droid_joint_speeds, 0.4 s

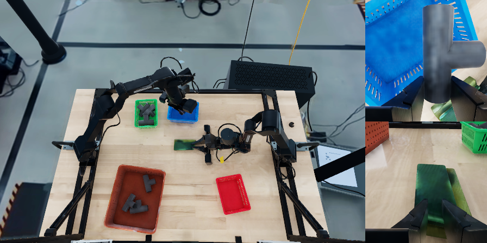R joints -11 126 27 81 -10 -3, 52 -37 26, 1 96 -28, 100 -1 1, 13. L joints 31 132 118 -68 18 -27, 203 19 102, -18 -28 -94, -52 -78 34, 23. Camera -297 13 1031, 43 0 -90, 1 -100 0

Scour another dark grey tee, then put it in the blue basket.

[0.01, 0.00, 0.00, 0.00, 0.01, 0.00, 0.85, 0.01, 0.09, -0.35, 0.44, 0.01, 0.01, 1.00]
